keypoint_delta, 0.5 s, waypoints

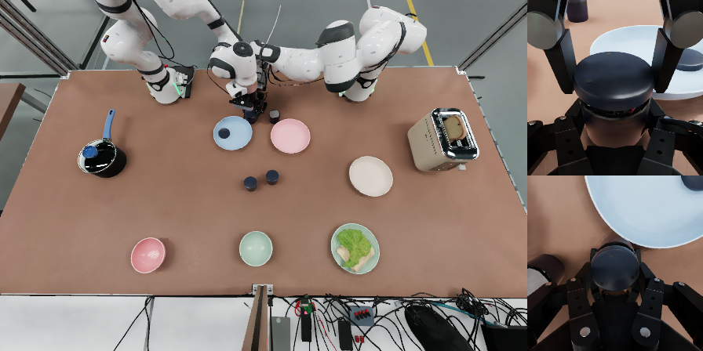R -79 872 655, 0 100 1, -97 0 26, 60. L -81 919 648, -24 37 -90, -96 0 26, 60. Camera 940, -1 94 33, 100 1 0

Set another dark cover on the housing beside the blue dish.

R502504499486500505513500497 L500500500514500496486500504
